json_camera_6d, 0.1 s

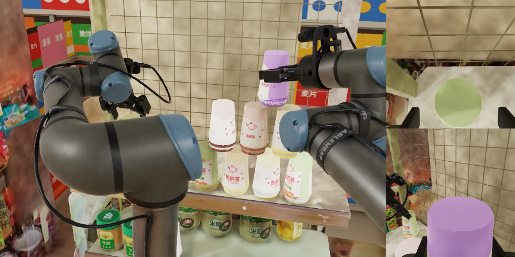R 193 -135 978, -50 -10 86, 85 -21 48, 66. L -197 -31 1264, 12 60 79, 97 9 -22, 87. Camera 883, 0 -92 -40
{"right": {"position": [0.193, -0.135, 0.978], "rotation": [-0.135, -0.972, -0.191, 0.853, -0.213, 0.477], "gripper": 0.066}, "left": {"position": [-0.197, -0.031, 1.264], "rotation": [0.198, -0.794, 0.575, 0.973, 0.087, -0.215], "gripper": 0.087}}

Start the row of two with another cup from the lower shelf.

{"right": {"position": [0.193, -0.128, 0.981], "rotation": [-0.135, -0.972, -0.190, 0.853, -0.212, 0.477], "gripper": 0.031}, "left": {"position": [-0.192, -0.012, 1.289], "rotation": [0.199, -0.793, 0.575, 0.973, 0.089, -0.215], "gripper": 0.087}}
